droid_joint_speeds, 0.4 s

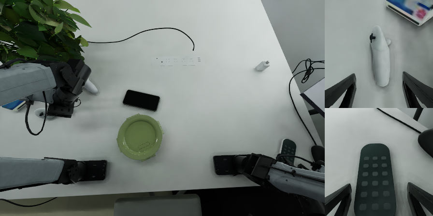R joints -130 96 30 -37 -53 -107, 0 -519 23, 70 -41 -58, -50 -87 1, 79. L joints -7 96 53 -59 -44 -106, 241 397 81, -6 71 -70, 100 7 -1, 68. Camera 69 3 552, 31 -3 -95, -4 -100 2

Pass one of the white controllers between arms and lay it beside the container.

[-0.07, -0.10, 0.09, -0.27, 0.00, -0.09, 0.19, 0.09, 0.12, -0.17, 0.36, -0.01, 0.11, 0.30]
